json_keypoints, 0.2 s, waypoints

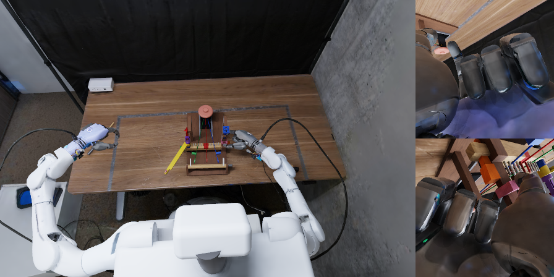R 517 -103 120, 2 75 -66, -100 1 -2, 25, tips -60 -149 236, -58 -182 236, -27 -148 136, -6 -149 133, 15 -156 127. L 464 399 274, 19 -38 -90, 96 -13 26, 18, tips -52 158 227, -51 183 227, -23 156 128, -5 159 123, 14 165 116. Camera -113 17 1304, 48 -2 -87, -4 -100 0
{"right": {"points": [515.3, -193.8, 198.6, 540.1, -103.4, 120.3, 494.8, -103.1, 119.4], "thumb": [-59.7, -148.9, 235.5], "index": [-57.6, -182.5, 235.9], "middle": [-27.1, -148.3, 136.4], "ring": [-5.8, -149.4, 133.4], "little": [15.1, -155.8, 127.4]}, "left": {"points": [441.0, 445.1, 382.5, 482.4, 396.8, 279.0, 445.7, 401.7, 269.1], "thumb": [-51.6, 157.9, 227.0], "index": [-50.7, 183.2, 227.0], "middle": [-22.9, 156.3, 128.2], "ring": [-4.6, 158.9, 123.4], "little": [13.6, 165.1, 116.2]}}

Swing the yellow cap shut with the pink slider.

{"right": {"points": [515.2, -196.8, 208.8, 527.4, -105.3, 131.5, 507.5, -105.1, 131.3], "middle": [-27.1, -148.2, 136.5]}, "left": {"points": [440.9, 445.0, 382.6, 483.9, 396.6, 279.5, 444.4, 401.9, 268.8], "thumb": [-51.5, 158.1, 226.9], "index": [-50.5, 182.8, 226.9], "ring": [-4.5, 158.7, 123.6]}}
